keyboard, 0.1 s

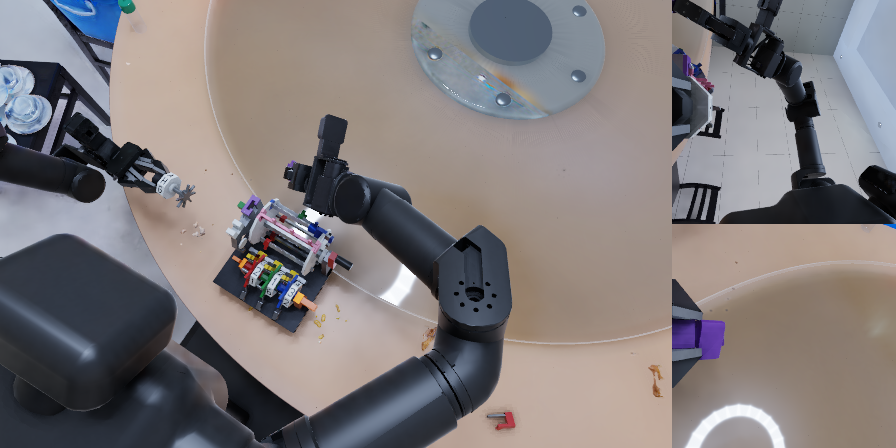R -89 840 383, -39 79 48, 89 46 -3, 22. L -367 789 346, 83 -27 -50, -52 -1 -86, 26. Camera 1010, 0 95 30, 100 0 0

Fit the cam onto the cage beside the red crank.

R> a3 r6 s3 k2 e3 j2 x22 L> x26
